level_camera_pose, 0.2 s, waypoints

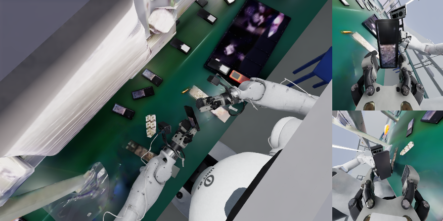R 149 778 172, -95 12 -29, -3 88 47, 80. L 119 795 95, 61 0 80, 46 -81 -35, 54. Camera 952, 0 98 20, 100 0 0
R537694293405512471497588547080 L530699274561500580546419465054

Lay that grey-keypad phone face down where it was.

R534694292406505466490591540080 L531698273552493585539413470036
